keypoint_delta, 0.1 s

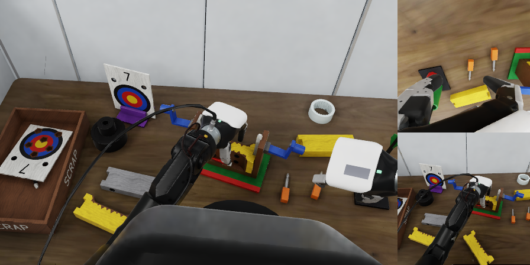R 280 639 349, 8 97 21, -92 -1 39, 59, tips -5 100 187, -5 178 181, -14 122 115, -33 124 111, -52 128 109. L 88 744 524, 24 97 0, 49 -12 86, 57, tips 10 102 184, 8 178 179, 17 123 114, 36 124 110, 55 128 108. Camera 815, 0 79 61, 100 0 0

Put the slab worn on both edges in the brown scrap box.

R500500500507500497493500503t500501500i500499500m500500500r500500500 L500500500479505462521495538t500514497i500489498
